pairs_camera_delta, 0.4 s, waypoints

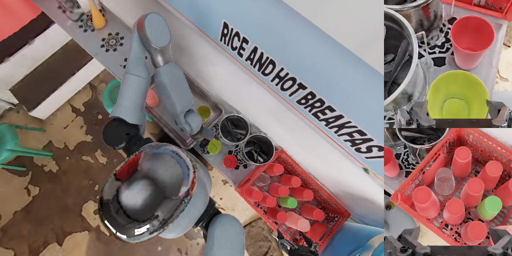R 373 394 739, 7 -19 98, 98 17 -4, 91. L 112 98 1030, 42 41 81, -46 87 -19, 78. Camera 1142, -1 -22 -98

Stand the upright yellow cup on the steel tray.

R: grip=+1 | L: position x=-2 y=-37 z=-139 rotation rx=-0.3 ry=+0.4 rz=+0.0 grip=-7
